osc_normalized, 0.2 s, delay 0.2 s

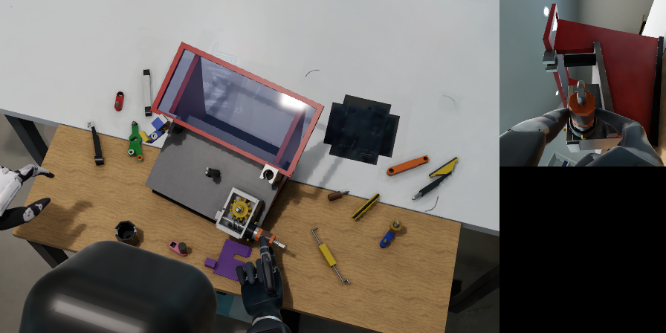R 388 -42 80, 84 42 34, 38 -3 -92, 22, tips 2 91 168, 1 135 181, -12 97 120, -32 101 120, -51 103 119. L 311 325 215, 53 -51 -68, 81 8 58, 36, tips -13 106 157, -14 164 162, 5 116 106, 20 117 104, 41 119 105. Camera -16 -147 1315, 39 13 -91, 31 -95 0

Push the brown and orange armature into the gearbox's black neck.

[0.003, -0.006, 0.005, -0.002, 0.002, 0.010, 1.00, 0.000, 0.000, 0.000, 0.000, 0.000, 0.000, 0.000, 0.000, 0.000, 0.000, 0.000, 0.000, 0.000, 0.000, 0.000, 0.000, 0.000, 0.000, 0.000, 0.000, 0.000, 0.11, 0.000, 0.000, 0.000, 0.000, 0.000, 0.000, 0.000, 0.000, 0.000, 0.000, 0.000, 0.000, 0.000, 0.000, 0.000]
